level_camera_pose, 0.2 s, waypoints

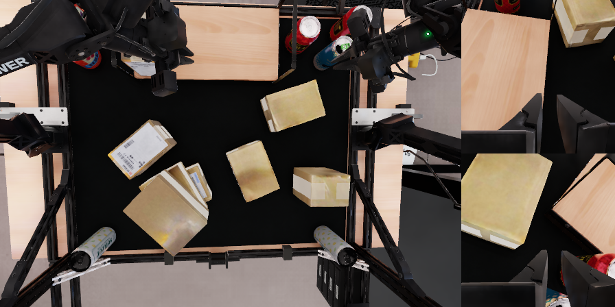R 294 587 168, -61 78 -12, -58 -33 75, 11. L -52 551 166, 69 72 -1, 8 -8 -99, 10. Camera 751, 7 99 -8, 100 -7 0
R574647292439578488442467575011 L487638292569572499508492401010

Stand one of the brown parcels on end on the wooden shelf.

R579652284437575481427450547000 L510650275577564496516474405000
